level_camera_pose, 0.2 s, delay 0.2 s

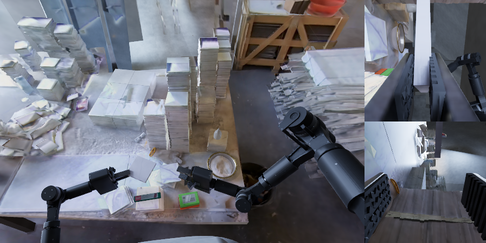R -27 865 409, -92 10 39, -9 -100 5, 55. L -265 856 404, 93 1 36, 1 -100 1, 10. Camera 1029, -2 78 63, 100 3 0
R493716352408510539491400505055 L434714351593501536501400501010

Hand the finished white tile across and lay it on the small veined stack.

R501734355405514528487401505056 L412720334590507543506400504000
